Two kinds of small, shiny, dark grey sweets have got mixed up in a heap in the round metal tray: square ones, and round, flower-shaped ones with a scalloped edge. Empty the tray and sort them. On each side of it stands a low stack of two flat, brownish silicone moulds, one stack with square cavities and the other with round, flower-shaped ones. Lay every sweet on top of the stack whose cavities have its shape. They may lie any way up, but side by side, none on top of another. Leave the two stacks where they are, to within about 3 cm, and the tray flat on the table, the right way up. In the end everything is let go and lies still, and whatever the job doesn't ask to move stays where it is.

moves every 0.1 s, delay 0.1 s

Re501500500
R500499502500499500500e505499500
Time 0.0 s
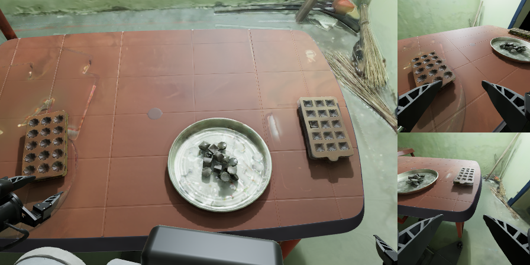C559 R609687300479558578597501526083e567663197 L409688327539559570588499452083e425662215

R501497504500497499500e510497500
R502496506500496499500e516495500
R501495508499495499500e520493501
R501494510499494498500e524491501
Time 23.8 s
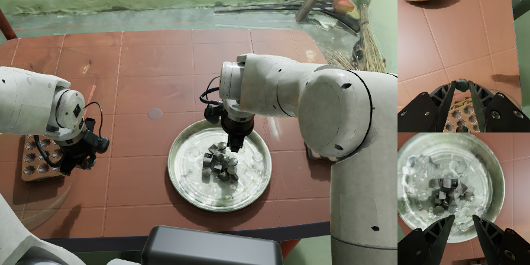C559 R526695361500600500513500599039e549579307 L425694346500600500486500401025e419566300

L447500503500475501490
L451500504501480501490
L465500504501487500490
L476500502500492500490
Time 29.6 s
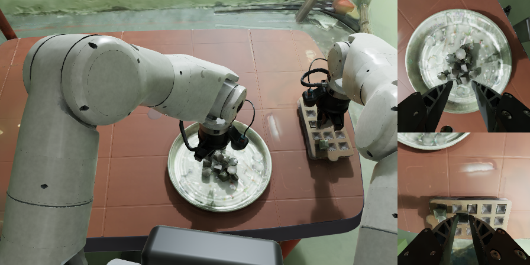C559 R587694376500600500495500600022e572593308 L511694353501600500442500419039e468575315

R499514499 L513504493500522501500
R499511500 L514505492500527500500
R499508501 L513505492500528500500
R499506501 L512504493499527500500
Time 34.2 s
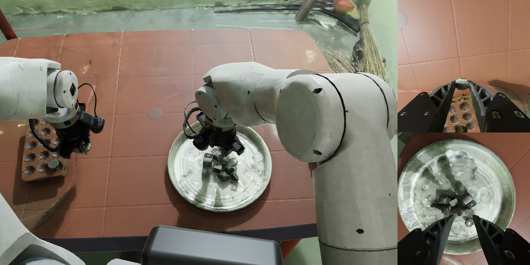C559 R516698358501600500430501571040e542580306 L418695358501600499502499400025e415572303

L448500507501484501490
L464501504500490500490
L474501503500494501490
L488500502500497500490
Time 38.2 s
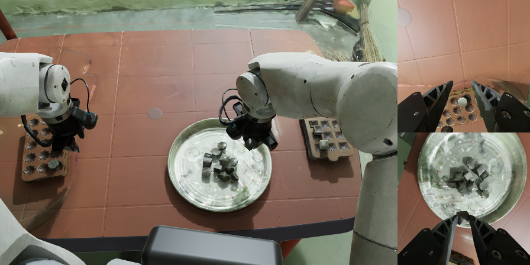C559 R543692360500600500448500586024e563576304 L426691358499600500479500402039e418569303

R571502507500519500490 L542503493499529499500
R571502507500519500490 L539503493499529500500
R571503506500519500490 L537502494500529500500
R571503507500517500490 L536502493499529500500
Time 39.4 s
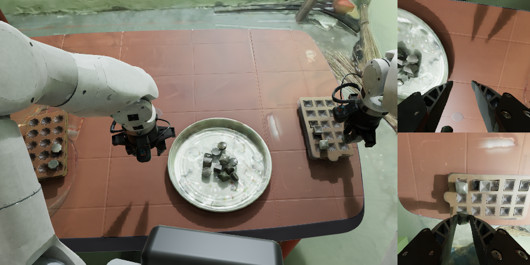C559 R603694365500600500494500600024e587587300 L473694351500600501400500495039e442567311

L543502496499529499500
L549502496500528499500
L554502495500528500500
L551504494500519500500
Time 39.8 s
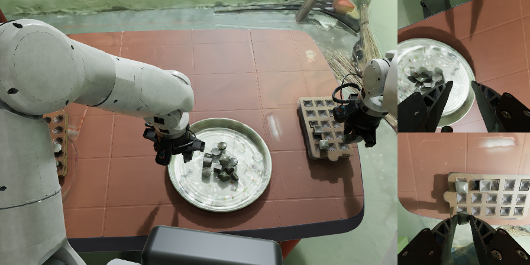C559 R603694365500600500494500600024e587587300 L493694348500600500407500537039e452570314

L544506496500508500500
L527509498500503500500
L514511500
L504507501
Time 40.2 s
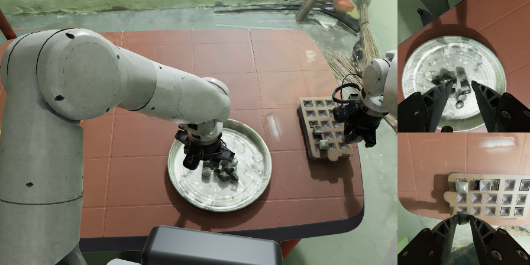C559 R603694364500600500494500600024e587587300 L506698347500600500410500544039e461574316

L501502500
hold
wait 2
R500506500 L500507501
R500512500 L500515501
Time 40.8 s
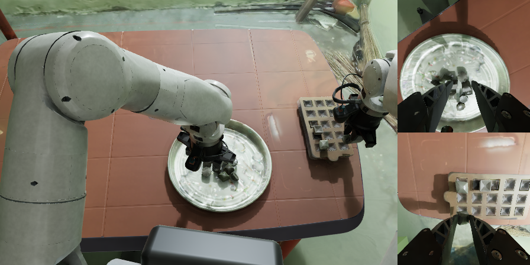C559 R603694364500600500494500600024e587588300 L507699347500600500410500544039e462576317

R499513500 L499522501
R498510501 L499524501
R498507502 L499519501
R498505502 L499513501
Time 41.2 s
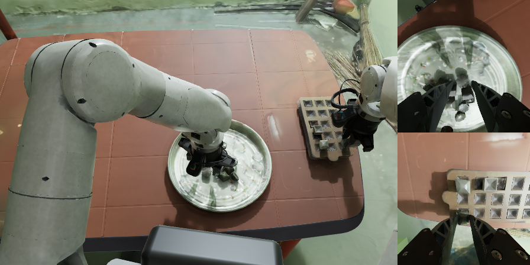C559 R603699364500600500495500600024e587590301 L507708347500600499410500544039e464581320

R498503502500500500517 L499508502
R498501502500500500517 L499507501
R498500501501500500513 L499504501500500500461
R498500501 L499502500500500500461
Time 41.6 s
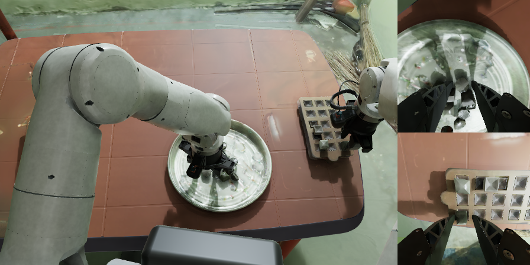C559 R603700364500600500495500600039e587591301 L507710347500600499410501544026e464583321

L499500501501500500475
L499500500500500500475
L498500500500500501475
hold
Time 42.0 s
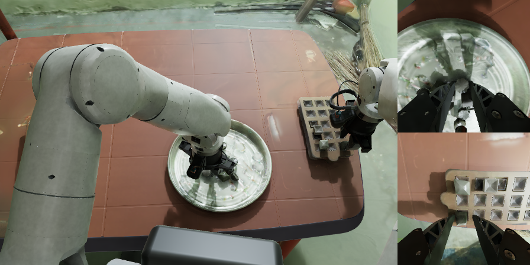C559 R603700364500600500495500600039e587591301 L507710347500600500410500544026e464583320

hold
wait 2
R499491500 L500492500
R500483500 L500484500
R485479498 L498468500
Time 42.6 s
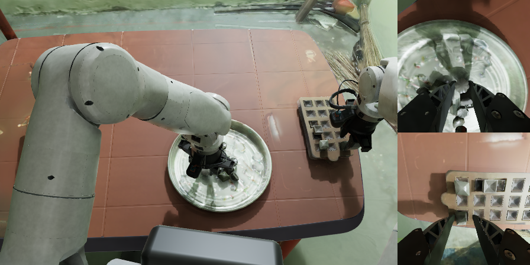C559 R602697365500600501495499600039e586588300 L506707347500600500410499543026e463580319

R469481494 L496456500
R445489491500502500500 L473462506500490499490
R433498488500504501500 L450474509500479499490
R426503485499504501500 L439489510500473501490
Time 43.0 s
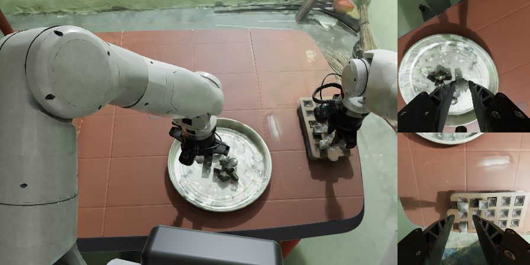C559 R583692362500600501499499600039e581580300 L495693350500600500404500529026e455571315

R428502486499504500500 L444498509500471500490
R426502487499504501500 L447503508499470500490
R428502486500505501500 L450502508499469500490
R428503486500505501500 L454501509500470500490
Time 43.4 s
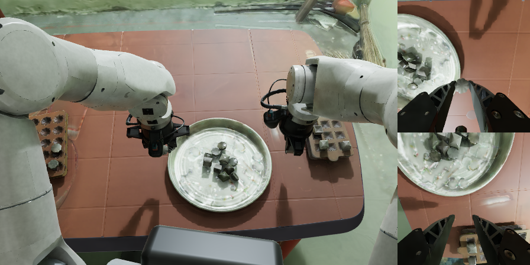C559 R554694357500600500508500600039e571577302 L473693355500600500401500484026e442568312

R428503486500504501500 L455501509500470500490
R437503488499503500500 L457501509500469500490
R446503489 L457501510500469500490
R462502494500501501500 L457501510500470500490
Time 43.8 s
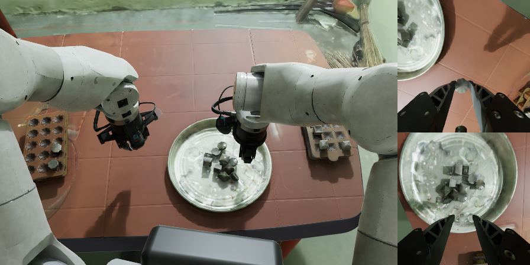C559 R528695353501600500513500599039e561577305 L454694359500600500419500442026e433569311

R475501496 L457501510501470500490
R489500499 L457501510501470500490
R496500500 L456501510500469500490
L454501511500469500490
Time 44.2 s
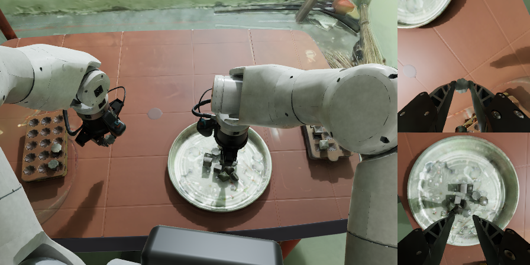C559 R522695352500600500513500599039e557578306 L436694363500600500453500412026e426572309

L452502511500470500490
L448502512500470500490
L444502513501469500490
L446502513501474500490
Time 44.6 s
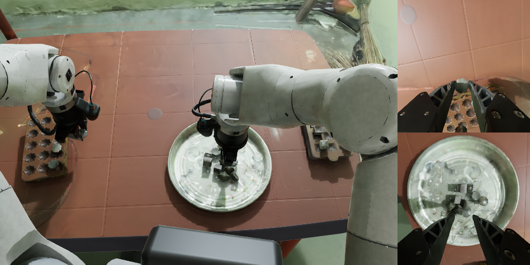C559 R522695352500600500513500599039e557578306 L415695368500600500496500400026e419577309

L450502511500479500490e491517504
L464501509500486500490e495513504
L476500506501492501490
L490500503501497500490
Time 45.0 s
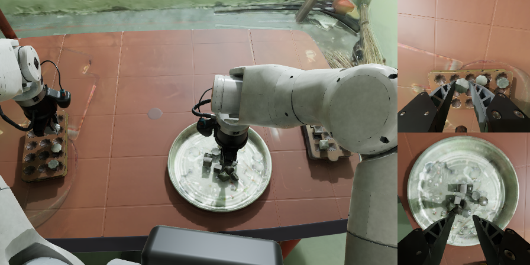C559 R522695352500600500513500599039e557578306 L400695372500600500518500402026e415582310

L498501501
hold
hold
hold
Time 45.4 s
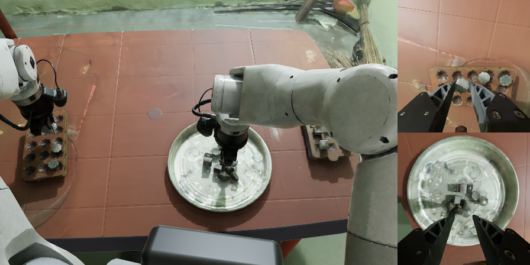C559 R522695352500600500513500599039e556578306 L399695372500600500519500402026e415584310

hold
R495500501500489500500 L501506500
R490500502500478500500 L501512500
R488500501500472499500 L501513500
R490499502501470499500 L501510500
R492499502500470500500 L501507501
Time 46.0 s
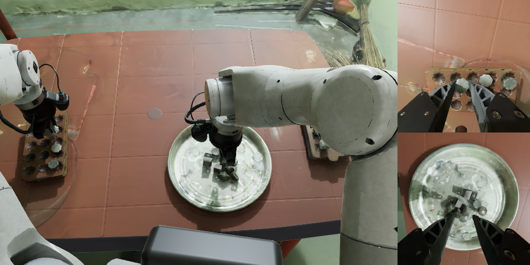C559 R517695353499600500475500597039e552578306 L399700372500600500519500402026e415586311

R493499502500470499500 L501506501
R493500502500470499500 L500503501500500500515
R492500501500470499500 L500501501500500500515
R493500501500470499500 L501500501500500500512
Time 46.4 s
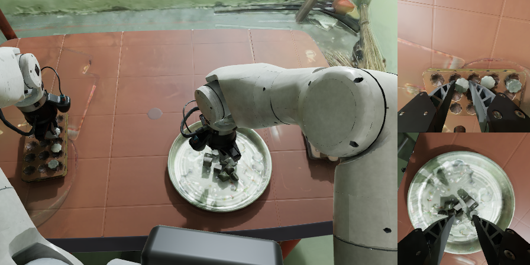C559 R514695354500600500435500576039e548578306 L399701372500600500519500402038e415587312

R492500501500470500500
R492499503501470500500
R492499502501470500500
R491501502500470499500
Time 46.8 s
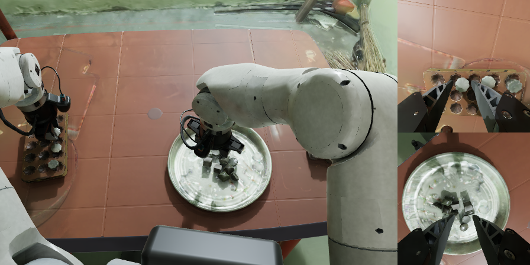C559 R511695354499600500408499540039e546579306 L399701373500600500519500402039e415587312

R492503502500470499500
R492509501500473500500e502512505
R494514501500477500500e504515507
R494521499499488501500
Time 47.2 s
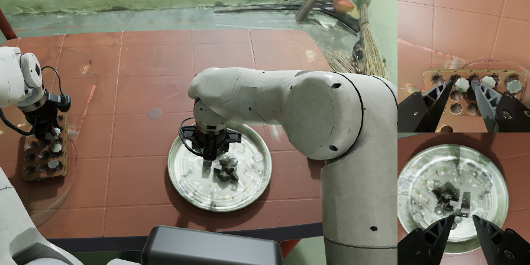C559 R508698355500600500400500500039e544582307 L399701373500600500519500402039e415587312

R497526499
R499522499
R500515499
R500509500
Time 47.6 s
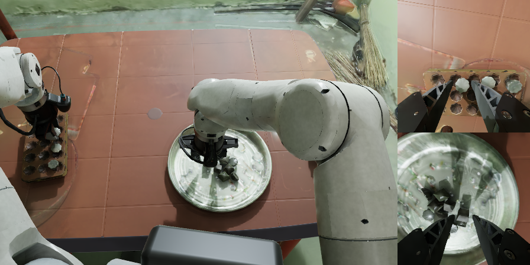C559 R507707355500600499400500498039e544588310 L399701373500600500519500402039e415587312

R500507500
R499504500501500500461e504505502
R499501500501500500461e504503502
R499500499500500500475
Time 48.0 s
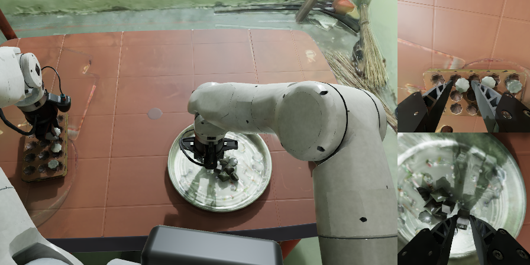C559 R507708355499600500400499499025e545590310 L399701373500600500519500402039e415587312

R500500499500499499476
R500500499500499499476
hold
hold
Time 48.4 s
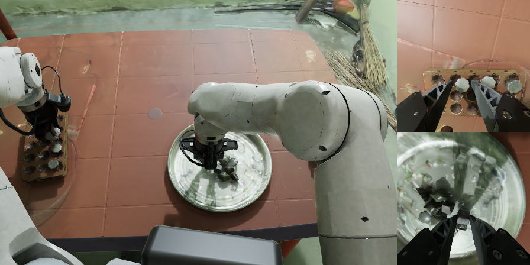C559 R507708355500600500400500498025e545589310 L399701373500600500519500402039e415587312

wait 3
R500493500 L500492500
R500486500 L500484500
R502471502 L510475500
R505460502 L522471499
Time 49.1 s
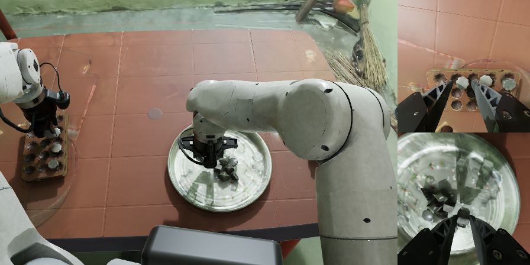C559 R508703355501600499400501497025e547586309 L401696372500600500519500402039e416583311

R526463509501509501490 L545483498500498500500
R546472514501517501490 L561497496500496500500
R561487517501524499490 L570503494499496499500
R562496517501527499490 L569502496500495499500
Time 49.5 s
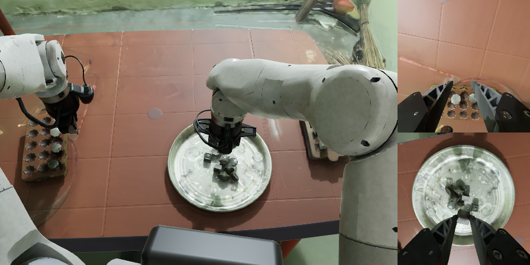C559 R523691359500600501402500519025e555578306 L423692371500600500525500403039e422576310

R561501515500529500490 L568502496500494500500
R558501515501530500490 L568503495500493500500
R555501515501529500490 L568504496500493500500
R553501514501529500490 L567504496499493500500
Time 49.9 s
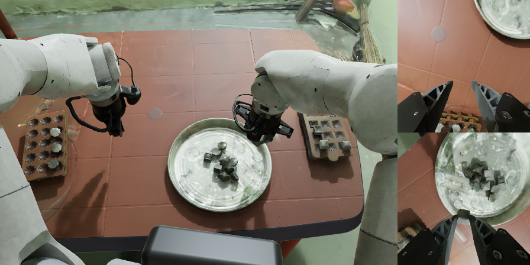C559 R546692364500600501418500557025e566579304 L452692369500600500536500407039e433575314

R553501514501530500490 L568503496500493500500
R553502513501529500490 L567502498501493500500
R555502515501529500490 L567502499500493500500
R556502515501530500490 L567502499500493500500
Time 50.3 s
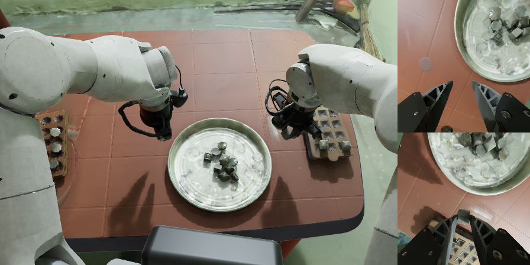C559 R568692369500600502449499586025e575583304 L481694366500600499547500412039e447578318

R560502516501529500490 L567502500501495500500e552507505
R562502515501528500490 L566502500501496500500e556507500
R556502514501522500490 L554503503502497500500
R547502512501516500490 L545505503
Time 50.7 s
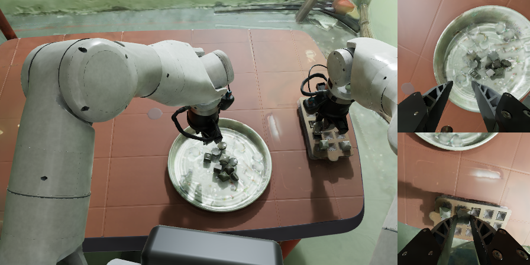C559 R591693374501600502484498599025e581590304 L508695364500600499552499415039e465582319

R533501509501510500490 L528508503
R522501506501506500490 L516510503e523509497
R510501503501503500490 L504506503e516503496
R504501501 L500501503
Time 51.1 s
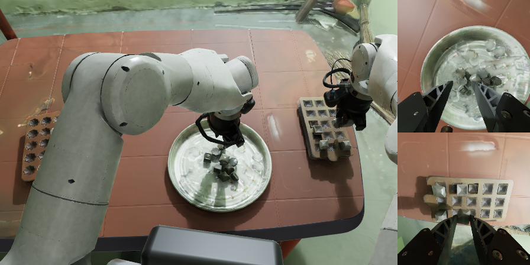C559 R600693377501600503494497600025e583596304 L517699363500600499552499415039e474586319

L498498505
L499499504
L499499503
hold
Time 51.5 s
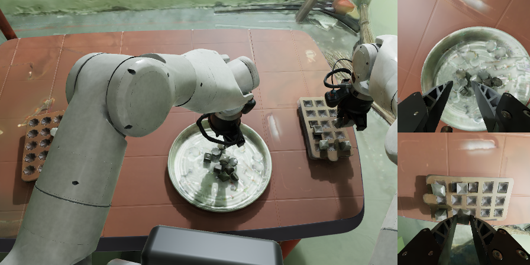C559 R601693377501600503494497600025e584597304 L516699364500600500553500415039e475586319

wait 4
R501505500 L501506504500498500500
R501511500 L504512507500496500500
R500513499 L503522503499497501500
R499511500 L502526500
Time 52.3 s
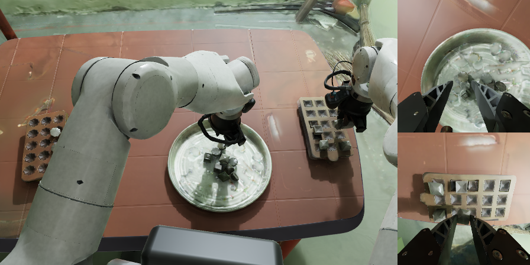C559 R602696377501600504495497600025e584599305 L517703367500600500556500417039e476590319

R498507501 L500521498e509513500
R498506500 L500514499e508507499
R498503500500500500516 L500509500
R498501500500500500516 L500508499
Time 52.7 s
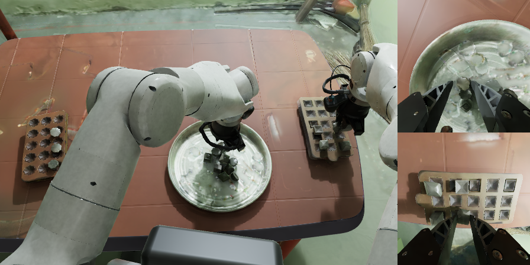C559 R602699377501600504495496600026e584601305 L517710367499600500556501417039e479595320

R498500501500499500513 L502504498500500499461
R498500500 L501502498500500499461
L500501498499500500476
L500501498499500500476
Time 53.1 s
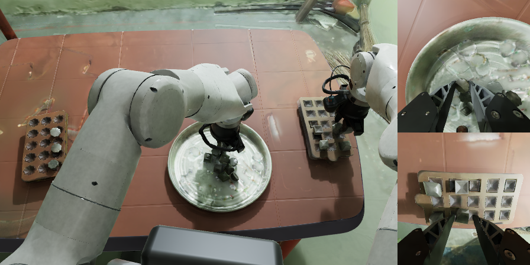C559 R601699377501600504495496600039e583601305 L517710367500600500556500417025e479595320

L500501499500500500476
hold
hold
hold
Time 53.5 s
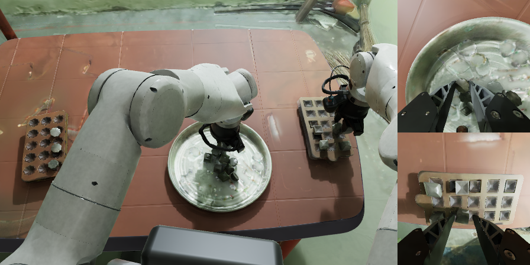C559 R601699377501600504494497600039e583599305 L517710367500600501556501417024e479594320

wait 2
R500492500 L500493499
R500483500 L500485499
R484481497 L500469502
R469484492 L498458502
R447492488499500501500 L477460506500501500490
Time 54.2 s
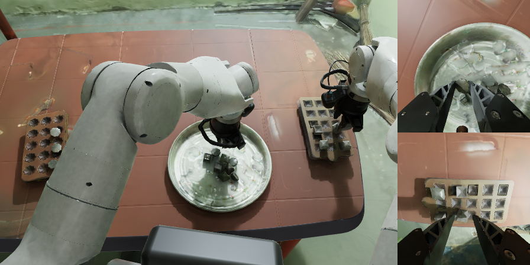C559 R595693376502600504495496600039e582593304 L516700366500600500556500417024e475588319

R435498486 L455468508500502500490
R428502483 L439484509501503500490
R429502482498500501500e473483503 L436496508501505500490e473482497
R429502483e470487505 L433503506499506500490e475489498
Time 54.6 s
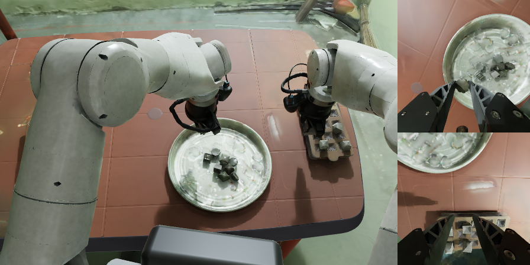C559 R567693370500600503496497600039e575585304 L495693370501600500551500414024e464578318

R431502484 L432501509500506501490
R430502483499500500500 L432501510500506501490
R429502483498500501500 L434500509500507500490
R430502484 L433500509501507500490
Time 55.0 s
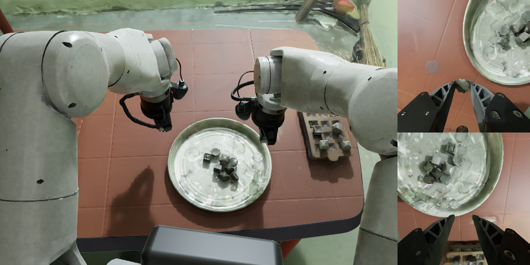C559 R538693365501600501496499600039e562582307 L467694374500600499541499409024e453576318

R431503484 L433501509501507500490
R440505485 L434501509500507500490
R449507488 L433500511500506501490
R469511493 L433500512501506501490
